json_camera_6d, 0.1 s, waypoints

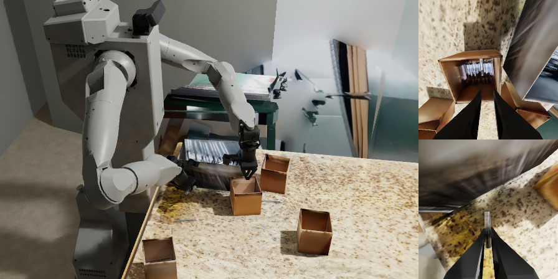R -86 215 1919, 32 53 79, 78 33 -53, 12. L 158 152 1857, -1 83 56, -5 -56 83, 23. Camera 1321, 0 -83 -56
{"right": {"position": [-0.086, 0.215, 1.919], "rotation": [0.540, -0.784, 0.306, 0.779, 0.329, -0.534], "gripper": 0.012}, "left": {"position": [0.158, 0.152, 1.857], "rotation": [-0.998, 0.022, -0.050, -0.054, -0.561, 0.826], "gripper": 0.023}}

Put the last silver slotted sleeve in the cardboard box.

{"right": {"position": [-0.045, 0.196, 1.893], "rotation": [0.451, -0.821, 0.351, 0.827, 0.238, -0.509], "gripper": 0.000}, "left": {"position": [0.172, 0.114, 1.872], "rotation": [-0.997, 0.041, -0.060, -0.072, -0.563, 0.823], "gripper": 0.024}}
